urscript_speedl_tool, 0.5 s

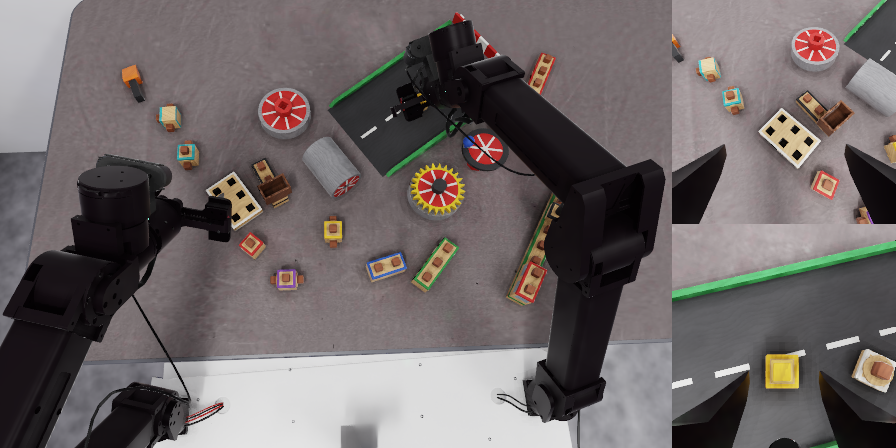R 164 697 470, -14 85 51, 92 -8 38, 53. L -209 575 223, 13 72 68, 98 0 -18, 91. Camera 765, 0 95 30, 100 0 0

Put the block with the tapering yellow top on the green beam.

speedl(in_tool([-0.015, -0.004, 0.048, -0.02, 0.00, 0.01]), a=5) # right
rq_move(106) # right
speedl(in_tool([0.000, 0.000, 0.000, 0.00, 0.00, 0.00]), a=5) # left
rq_move(0) # left
